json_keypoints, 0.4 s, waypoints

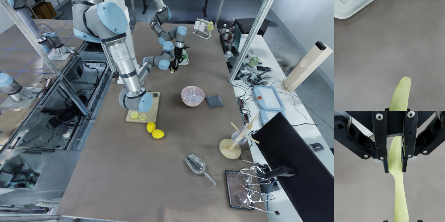R 405 -62 145, 13 31 -94, 92 -39 -1, 39. L 437 27 136, -10 -24 -97, 93 -37 0, 23. Camera 418 -1145 1008, -3 58 -81, 100 7 1
{"right": {"points": [390.0, -99.8, 257.4, 378.5, -50.6, 144.7, 432.4, -73.5, 144.4]}, "left": {"points": [448.3, 55.1, 251.6, 456.8, 18.8, 135.5, 416.9, 34.7, 135.6]}}

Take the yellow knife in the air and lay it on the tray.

{"right": {"points": [379.1, -121.3, 286.8, 364.8, -71.2, 174.0, 424.1, -96.3, 173.8]}, "left": {"points": [448.4, 55.2, 251.8, 446.4, 23.1, 135.7, 427.8, 30.5, 135.7]}}
